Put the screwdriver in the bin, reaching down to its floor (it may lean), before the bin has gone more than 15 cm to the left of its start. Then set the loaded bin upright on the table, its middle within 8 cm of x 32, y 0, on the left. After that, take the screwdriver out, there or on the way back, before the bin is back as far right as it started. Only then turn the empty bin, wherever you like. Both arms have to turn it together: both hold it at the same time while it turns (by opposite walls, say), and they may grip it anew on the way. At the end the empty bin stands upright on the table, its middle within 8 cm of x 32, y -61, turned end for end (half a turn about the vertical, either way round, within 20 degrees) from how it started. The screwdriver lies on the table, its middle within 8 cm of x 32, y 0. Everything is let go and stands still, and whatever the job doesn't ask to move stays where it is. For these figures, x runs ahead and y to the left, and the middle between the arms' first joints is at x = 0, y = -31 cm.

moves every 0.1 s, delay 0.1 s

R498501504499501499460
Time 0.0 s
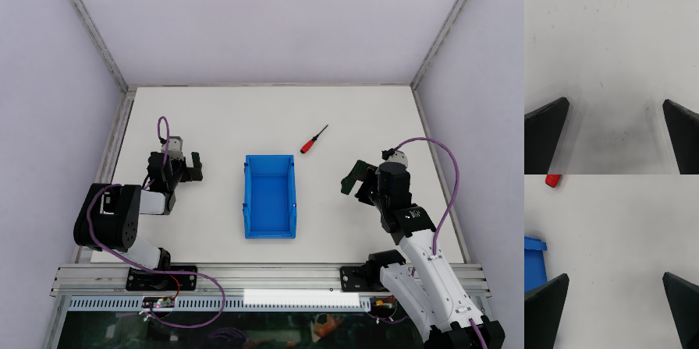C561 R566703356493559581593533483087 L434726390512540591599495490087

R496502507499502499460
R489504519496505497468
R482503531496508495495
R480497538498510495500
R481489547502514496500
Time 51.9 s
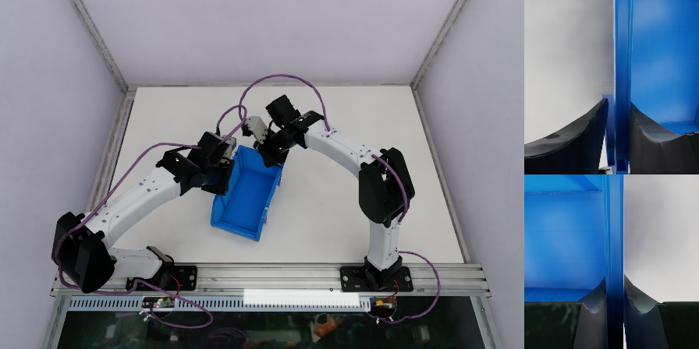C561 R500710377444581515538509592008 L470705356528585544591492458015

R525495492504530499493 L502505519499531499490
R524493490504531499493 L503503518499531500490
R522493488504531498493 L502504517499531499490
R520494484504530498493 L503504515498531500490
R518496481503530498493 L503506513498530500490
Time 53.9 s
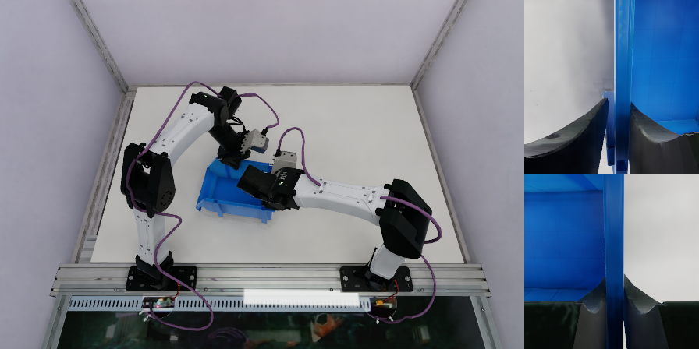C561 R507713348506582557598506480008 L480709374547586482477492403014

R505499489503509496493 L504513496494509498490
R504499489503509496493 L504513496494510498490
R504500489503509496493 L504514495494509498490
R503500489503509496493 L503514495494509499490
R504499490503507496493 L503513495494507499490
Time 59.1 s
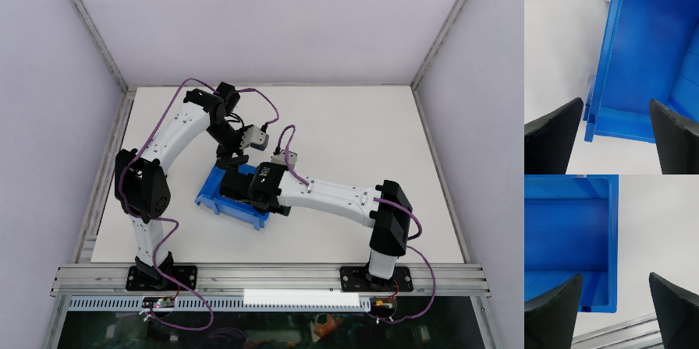C561 R505699342519580556594502466061 L481702369551585488489492401061

R503496506 L495488491507466501500
R505496510 L496484489509466500500
R509496516 L494484487509466501500
R511496520500498501500 L493487486508465502500
R511497522500493502500 L492488486507465503500
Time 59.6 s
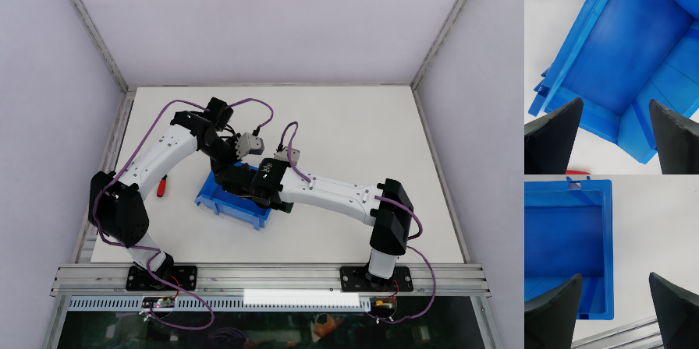C561 R508698346520580556593502463061 L476701359547588505524493403061

R509499521499489501500 L491490485506465504500
R506501520498483502500 L490490485505465504500
R500501520497479503500 L489491485504464504500
R497503518496475503500 L489491486503464504500
R493502517495473504500 L489492486502464504500
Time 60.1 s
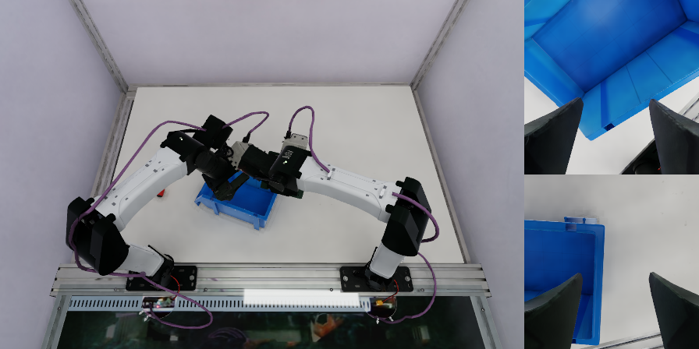C561 R514698355513581558597502475061 L472700349536591519557495418061

R489503516495471504500 L488494487500464505500
R487503515495470504500 L488495488500464505500
R485502514495470504500 L489496491499464505500
R484502513496469504500 L490495494499464504500
R482501512496469505500 L492495498499464503500
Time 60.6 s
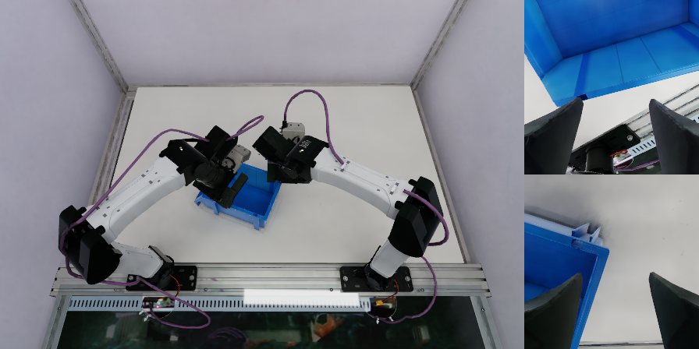C561 R515698361498584554600501502061 L470700342522595522582495443061

R480501512496469505500 L494493502500465503500
R478501511496469505500 L497492506500465503500
R476501511496469505500 L500491509500466502500
R472500512496469505500 L501492511500466502500
R469498514497469505500 L500493510500466501500
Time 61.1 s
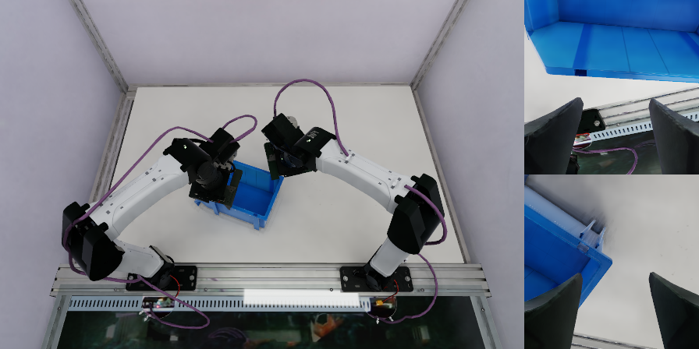C561 R513699365484588545595502531061 L468700340509598519597495478061

R468497513497469505500 L499492510501465501500
R468497511497469505500 L499492511502465501500
R468498508497469505500 L499492511503465501500
R469500506496469504500 L498493512503465501500
R469500504495469503500 L497493512504465501500
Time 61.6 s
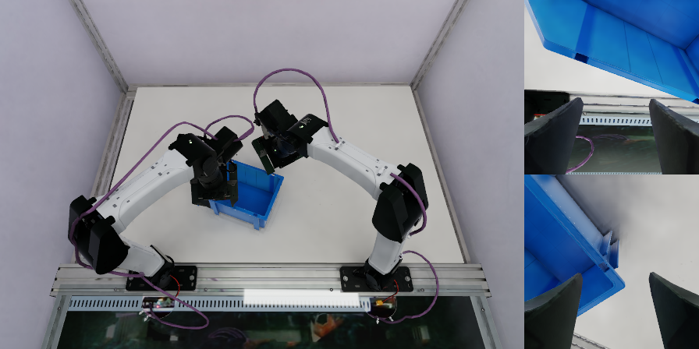C561 R505698370471589535582504558061 L469700339502599514599496513061

R468500503495470502500 L497493513505464502500
R469501501495471502500 L497493513506465502500
R471502498495473502500 L497493514507468502500
R475502495496476503500 L497493513507473503500
R478501495496479503500 L497493514507476503500
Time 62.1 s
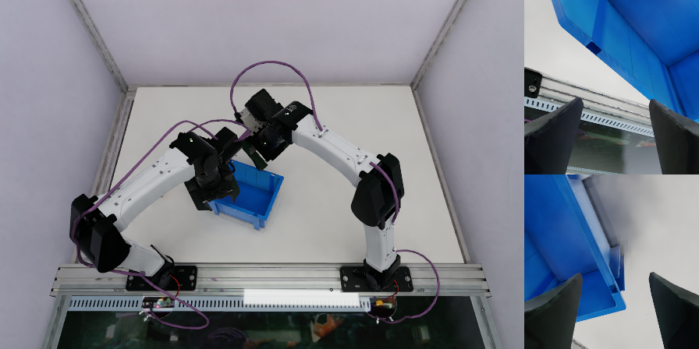C561 R497699373465591523564505577061 L469700339497599512588497547061

R479501494496481503500 L497493514507478503500
R478500495496482503500 L497494513508479503500
R479502493496483503500 L496494512508481503500
R479503491496482503500 L496494512508478504500
R479502490496482503500 L497494511507474504500
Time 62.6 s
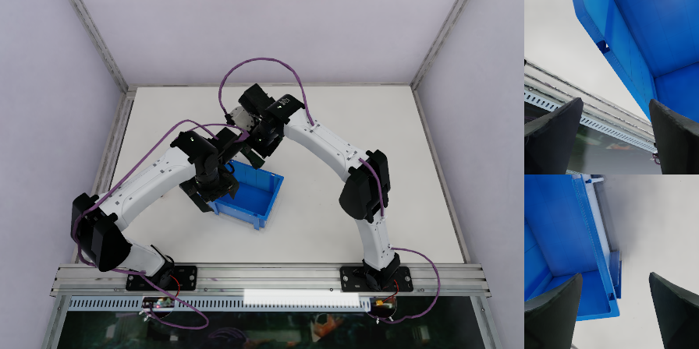C561 R494698374464592515551505586061 L469700340493599510574499567061

R480501491496485504500 L497493510507472504500
R483501492496488504500 L497493510507471504500
R486502492496491504500 L497493510507477504500
R486501492497492505500 L496494510508483504500
R486501493497493505500 L496494510508489504500
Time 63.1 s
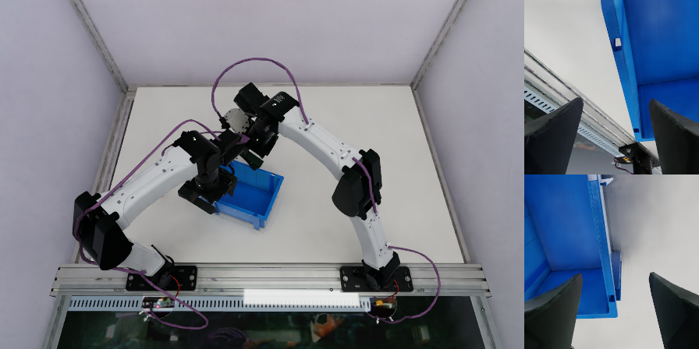C561 R493698374465593512545506589061 L469700340489599507555500584061

R486502494497494506500 L496494510508493504500
R486502494497494506500 L496494510507496504500
R485502494497494506500 L496494510507498504500
R485502494497494506500 L496494509507498504500
R486502494497494505500 L497494510507498504500
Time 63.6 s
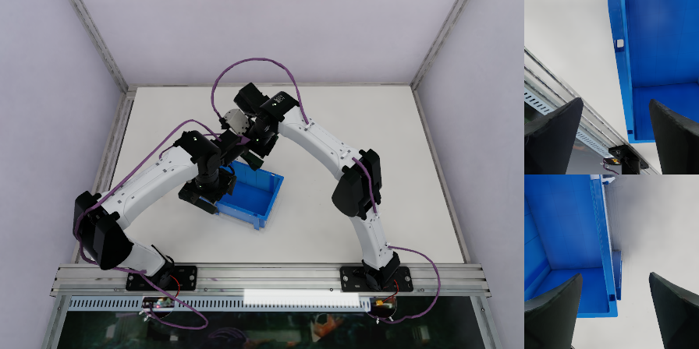C561 R493698373464593511544506590061 L469700340488599507551500586061

R486502495498495505500 L497494509507499504500
R486502495498495505500 L497494510507499503500
R485502495498495506500 L497494510507499503500
R486502495498495506500 L497494509507499503500
R485502495498495506500 L497494509507499503500
R485502495498495506500 L497494509507499503500
R485502495498495505500 L497494510507499503500
R486502495498495506500 L497494509507499503500
R485501495498495506500 L497494509507499503500
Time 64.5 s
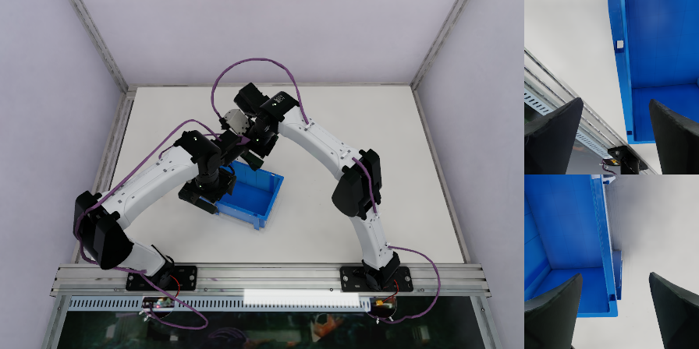C561 R493698373464593511544506590061 L469700341487599508550500586061

R485502495498495506500 L498494508506499503500
R485502495498495505500 L498494508506499503500
R486502495498495505500 L498494507506499503500
R486502495498495505500 L497495507506500503500
R485502495498495506500 L497496506505500503500
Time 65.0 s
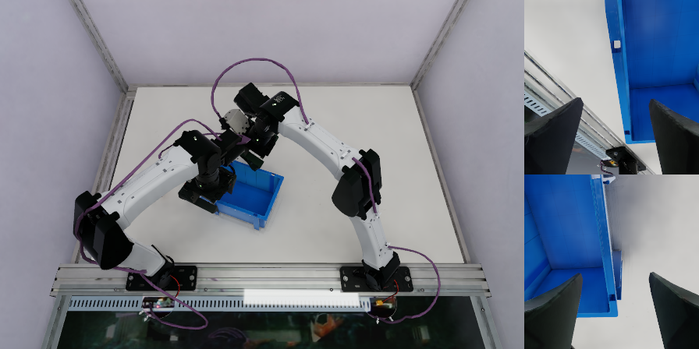C561 R493698373464593511544506590061 L469699341487599509550499586061

R485502495498495506500 L497496507505500503500
R485502495498495506500 L497496506505500503500
R485502495498495506500 L497496506505500502500
R486502495498495505500 L497496506505500502500
R487502496498495505500 L497496506505500502500
R489502497498496504500 L497496507505500503500
R491502499499497503500 L497496506505500503500
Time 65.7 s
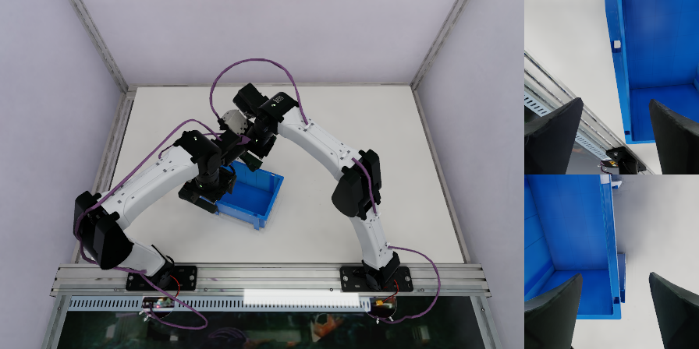C561 R491698372462592509542508591061 L469699341487599509550499586061

R492503499499497503500 L498496506505500502500
R491510500499496503500 L499503505504498502500
R488517501499495503500 L499510505504496501500
R487531501499495502500 L500525505504492501500
R487543501499494502500 L501539505504488502500
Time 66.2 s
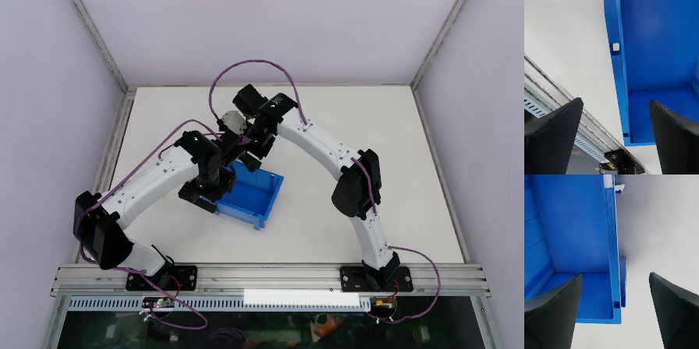C561 R490701373461592508540509591061 L468702341486599509548499588061

R487538501499495502500 L502533506504489501500
R488533502500496503500 L504528509506490500500
R487526504501497504500 L505525511506491499500
R490521502501497504500 L503523508505493500500
R491515501500497504500 L502517507504496501500
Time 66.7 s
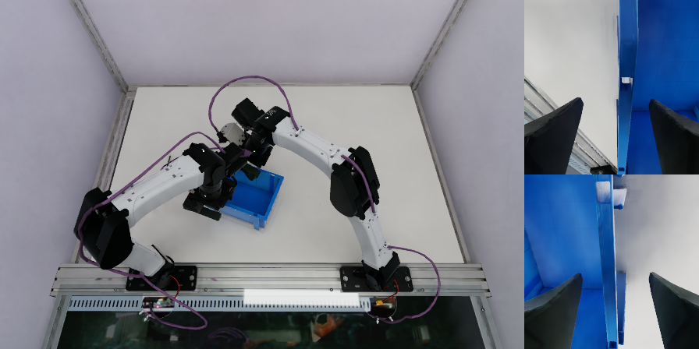C561 R489714372463593506538509592061 L468713341484598507538499592061

R491508501500498504460 L503510507504498501460
R492504500500498504460 L501506506504499501460
R494504499500498503460 L500506505503499501460
R495504498499498502477 L498505504503499502476
R496503499499498502481 L498505503503499502482
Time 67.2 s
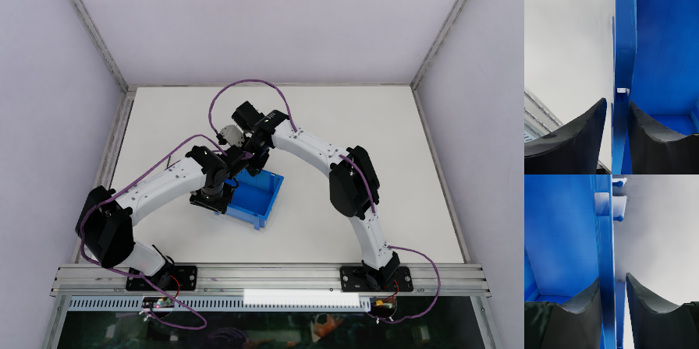C561 R488715372460592505536510593008 L470714343485598510537496593010

R497502502500499501493 L496506500501499503491
R498503502501499501493 L496506500501499503491
R498502502501499501493 L496506500501500503491
R498496502 L496499500
R498490502 L496493500
R504482502501504501493 L498485503501504503491
R509474502501508501493 L499477505501508503491
R520476501501515501493 L503480511501516502491
R530478502501522501492 L508485518503522501491
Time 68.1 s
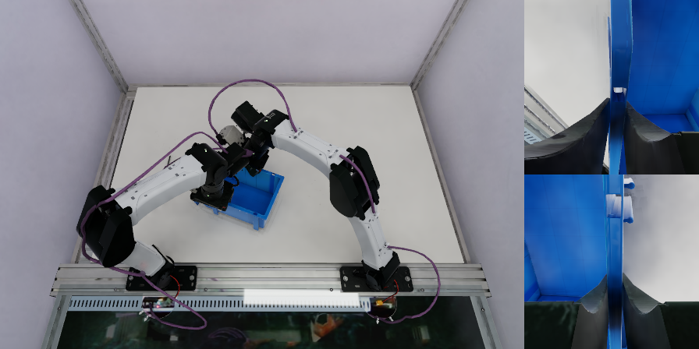C561 R489713371460592505539512591008 L470710343484598508540499592009

R536483501502527501492 L512491523503528500491
R537486501503529501492 L513495526503530500491
R535488501503530502492 L514497528503531500491
R534488501504531502493 L514497529504531500491
R533488500504531502493 L515497530504531500491
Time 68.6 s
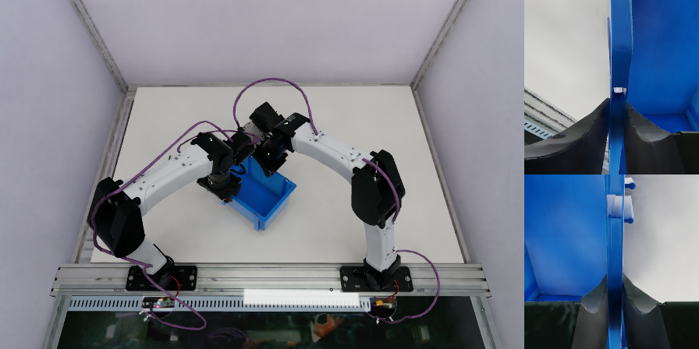C561 R503711369465592517567512573008 L475709349489599512568498573009

R532488500504531501493 L516497531504531500491
R531488499504531501493 L517497532504531500491
R530489499504531501493 L519498532503531500491
R529490498505531501493 L520498532503531500491
R528490498505531501493 L521499532503531500491
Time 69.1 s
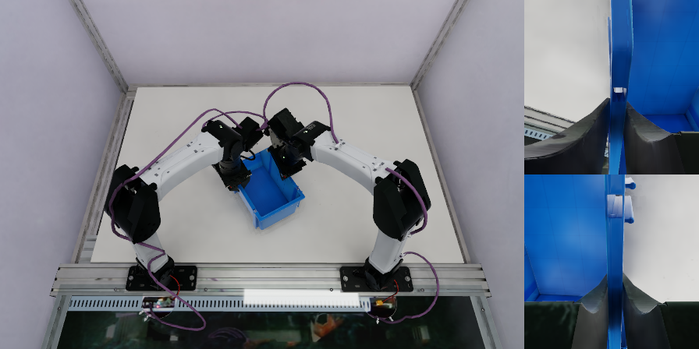C561 R515711366475593528589510544008 L482709357495599515590498544009

R525490498505529501493 L521499530504529499491
R521490499505526501492 L520499528504526499491
R517490500505522501493 L517499524503522499491
R512490502505515501492 L513499518503515499491
R509491502505512501493 L511499515502512499491
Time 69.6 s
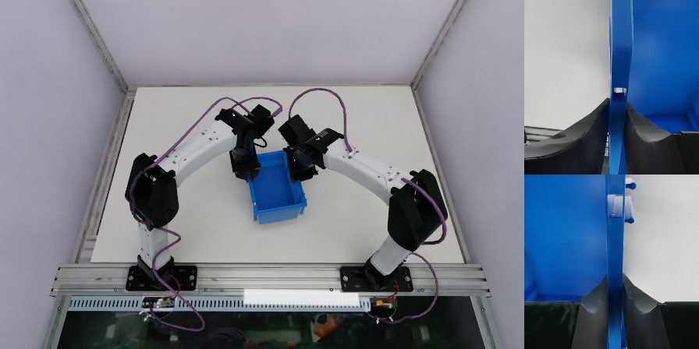C561 R523710364486593535598509516008 L489709365500599516599498515010

R508491501505510501493 L509499513502510499491
R508491501505511501493 L510499514502510499491
R508491501504510501493 L510499513502510499491
R508491501504510501492 L509499512502509499491
R506491501504508501493 L508499510502507499491
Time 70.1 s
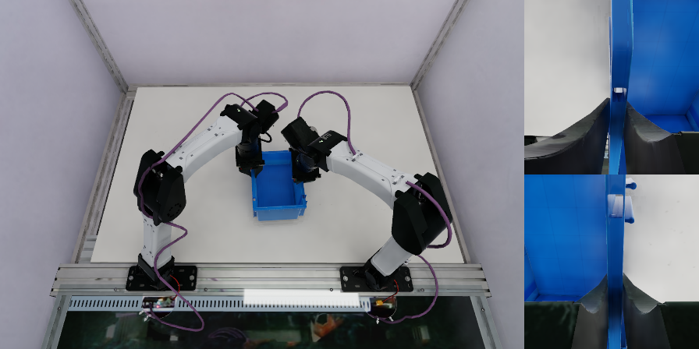C561 R525710363490593536599508506008 L491709368502599516600497504010

R506492501504507501493 L507499509502506499491
R506491501504506501492 L507499509501506499491
R505491501504505501492 L506499508501504499540
R504491502504504501492 L505499507502503499540
R503492502504502501492 L503499505502502499540
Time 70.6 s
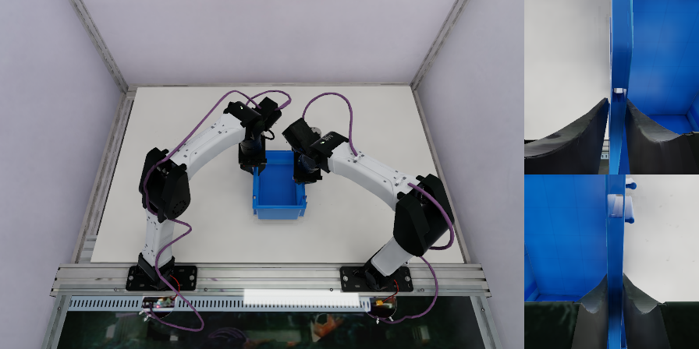C561 R527710362493593537600507500008 L493709369503599516600497499046

R501491503504502502493 L503498505502502499512
R500491503504502502493 L503498504502501499508
R499490503504502502493 L503498504
R499490504504502502493 L503498505
R499490504504502503493 L503498504
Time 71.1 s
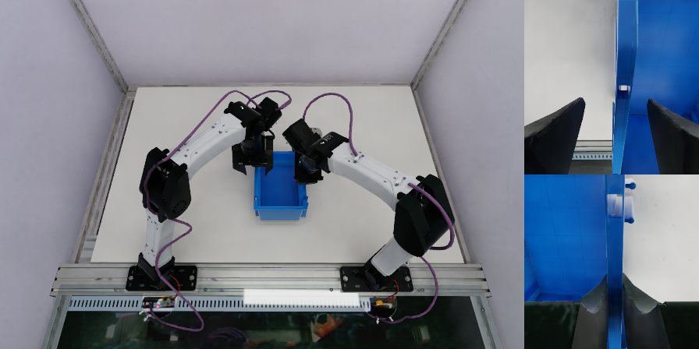C561 R527710362494593537600506500008 L493709369503599516600497499057

R499490504504502503493 L503498504
R498490504505502503493 L503498505
R498490504505502503493 L503498504
R498490504505502503493 L503498504
R498490504504502503493 L503498505
R498489504504501503493 L503498504
R497490504504501503493 L503498505
R497492504504501503493 L503498504
R497492504504501503493 L503498504
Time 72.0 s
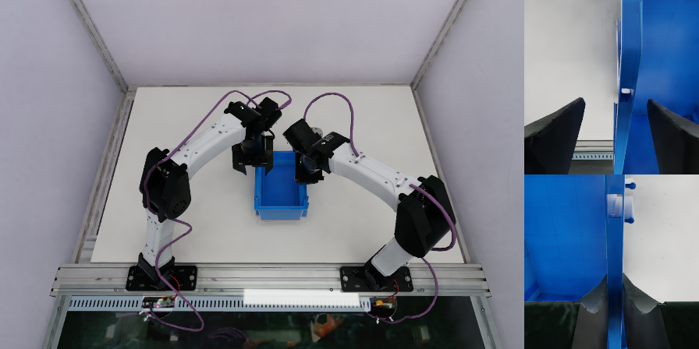C561 R527710362494592538600506500008 L493709369503599516600497499057

R497492504504501503493 L503498504
R497493504503501503493 L503498504
R497493504503501502493 L503498504
R497494504503501502493 L503498504
R497494504503501502493 L503498504
R497494504503501502493 L503498504
R497494504503501502493 L502499504
R497494504503501502493 L502500503
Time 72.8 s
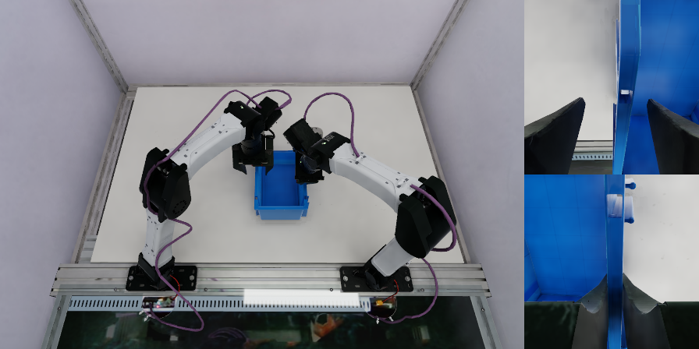C561 R528709362494592538600506500008 L493709370503599516600497499057

R497494504503501503493 L502500503
R497494504503501503493 L501500503
R497494504503501503493 L501500503
R498496504502501502493 L501501503
R498498503 L501501503
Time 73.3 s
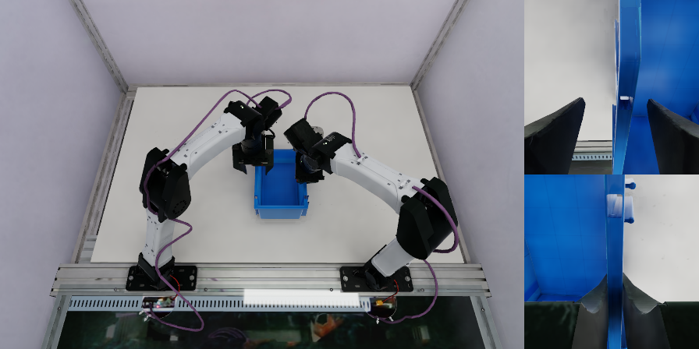C561 R527708362493592539600508500008 L493708370503599516600497498057

R498498503 L501501503
R498499503 L501501503
R498498503 L502501503
R498498503 L501501502
R498498503 L501491502500500499500
R498499503 L500481501500500498500
R498498503 L500467501500500497500
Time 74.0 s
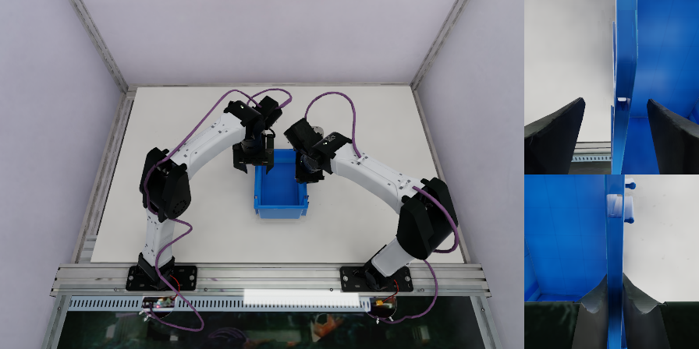C561 R527708362493592539600508500008 L494707371505598519600495498057

R498498503 L497459497498500497500
R498498503 L495465493497500498500
R499499503 L492476490495500499500
R499499503 L489488488494500501500
R511499505 L482494487499500502500
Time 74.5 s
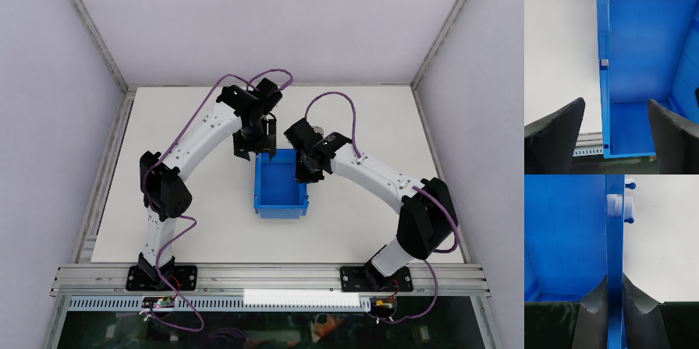C561 R527708362493592540600508499008 L495693372510597522600490497057

R524499506 L476496487505499502500
R537499507 L469497485510499503500
R546499508 L466489488517498501500
R546500508 L467483496522498500500
R531501505500495501493 L476485502519498499500
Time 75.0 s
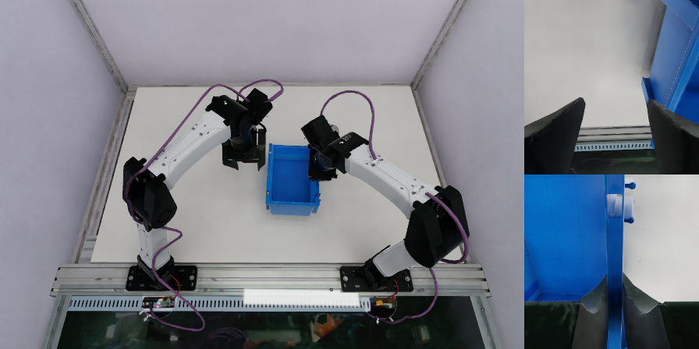C561 R541707365495591541600508494008 L485695365506596527600495497057

R529502505499494501493 L476490503519498500500
R531503505499494501493 L475495502519498501500
R538503506499494502493 L468499497520498503500
R533503505499495501493 L474493499518498501500
R532502505500494501493 L476489501520498500500
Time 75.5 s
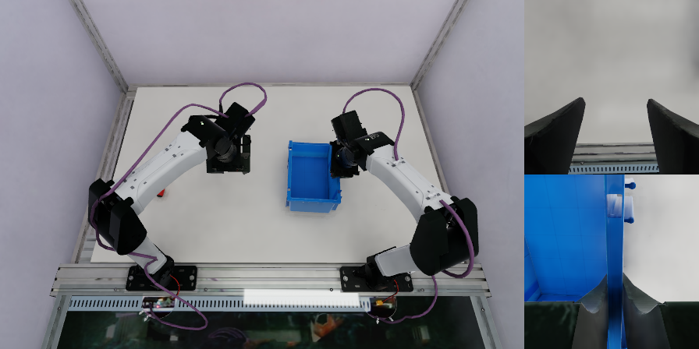C561 R556707367497591541599507493008 L475694362504590544600497497057

R531502505499493502493 L476491502520499501500
R536504504499493503493 L471497497521499503500
R531503504499495502493 L476495498518499502500
R532503503499494502493 L479493500518499501500
R530503503499492503493 L480492502518499501500
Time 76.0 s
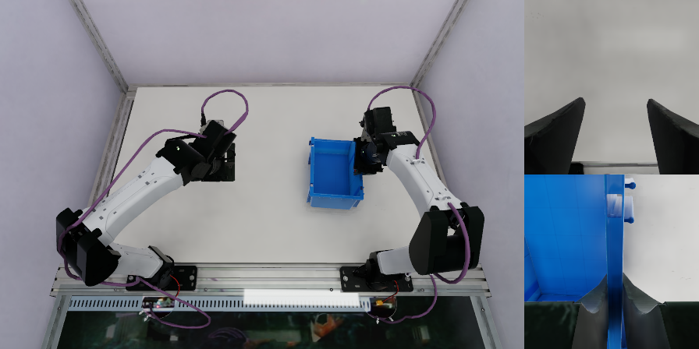C561 R571707369498591541600506492008 L466692360504580560600498497057

R535503505499492503493 L477497499517499502500
R529503504499494503493 L481496500514499502500
R527506506499493503493 L484495501514499501500
R528509508499492504493 L486495502513498501500
R521508508499493504493 L487500501510498502500
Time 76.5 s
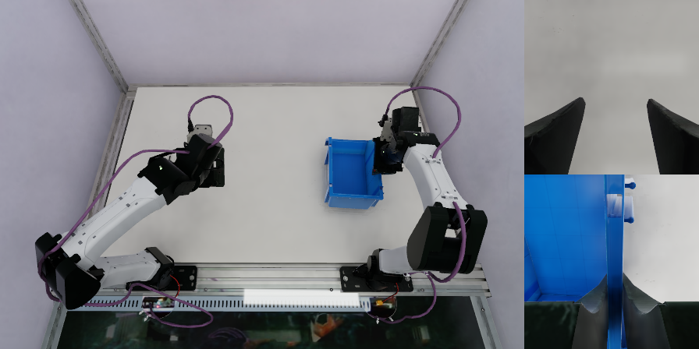C561 R584708369496591540600507494008 L460692359503571570600500496057

R518513509500494503493 L490498502508498501500
R509516510502493503493 L495497503507499501500
R502519510502493504493 L496500503505499501500
R499524506501495505493 L496501502504499501500
R497521502499496505540 L497500501504499500500
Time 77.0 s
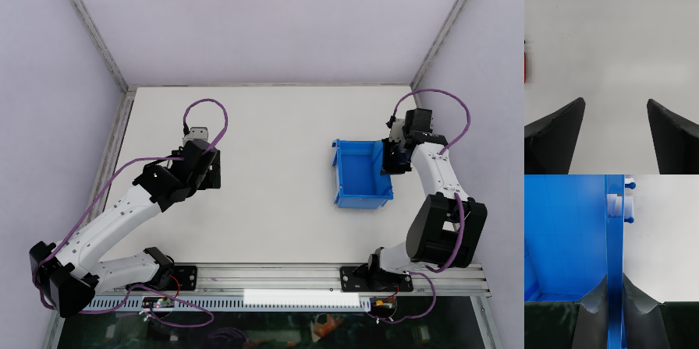C561 R591713371496591542600506496010 L458692359502568573600501496057

R496516501499496505540 L497500501503499500500
R496512500498496504540 L497500501503498500500
R497513497496497504513 L497501501503498500500
R497507494495497503509 L497501501503498500500
R497500494495497503500 L497501501503498500500
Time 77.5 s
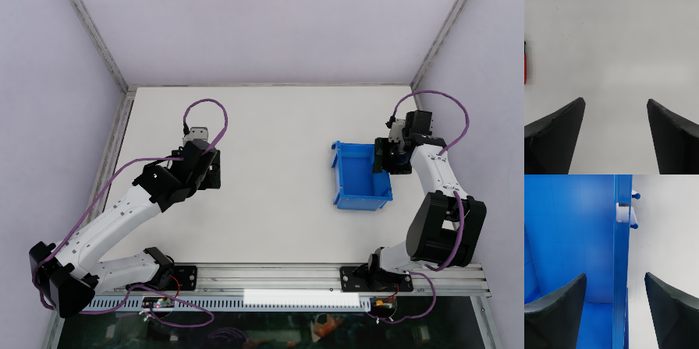C561 R590713373495589545600507497057 L458691359502568574600501496057

R497485494495497503500 L497501501503499500500
R498470494495497503500 L497501501503499500500
R498461494495497503500 L498500501
R499462488494497503500 L499499501
R499470481493497504500 L499499501
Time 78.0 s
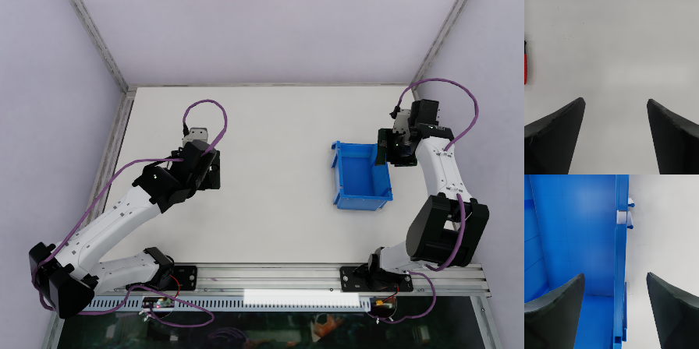C561 R591701376496588547600507497057 L457692359502567574600501496057

R500477478492497504500
R500486479492497504500
R501492479493497503500
R502497479493497503500
R503498479494497503500
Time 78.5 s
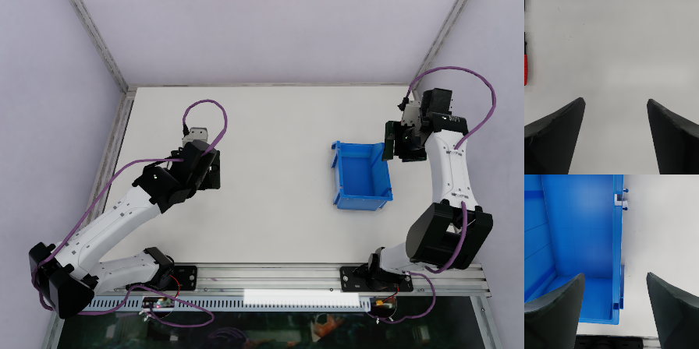C561 R592693371495590544600507496057 L457692359501566575600501497057

R504498482495497503500
R503498484496496503500
R502499485496496504500
R500500488496496504500
R500501488496496504500
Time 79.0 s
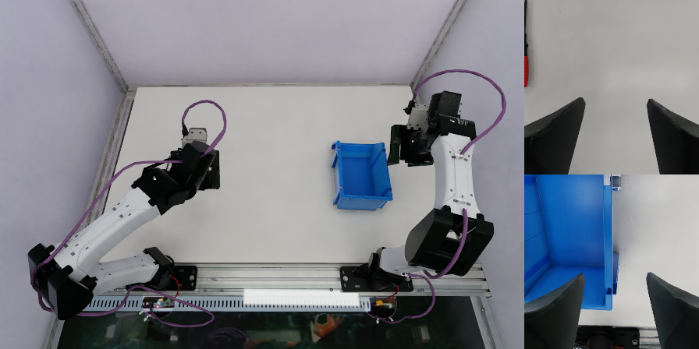C561 R595692367495590544600507496057 L457691359501565576600501497057

R500502488496496503500
R500502489496496503500
R499502491496497503500
R497503492496497504500
R496504493496497504500
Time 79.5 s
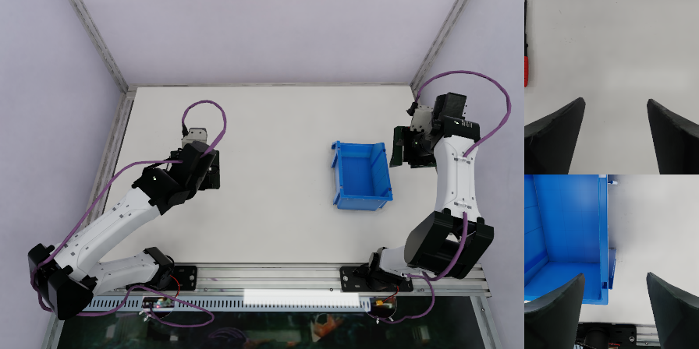C561 R595691366495590544600507497057 L457691359501565576600501497057

R497504493496497504500
R497504493496497504500
R497504494496497504500
R497504494496497504500
R497504494496497504500
R497504493496497503500
R497504493496497503500
R497504493496497503500
R497504494496497503500
R497504493496497503500
R497504494496498503500
R498504496497498503500
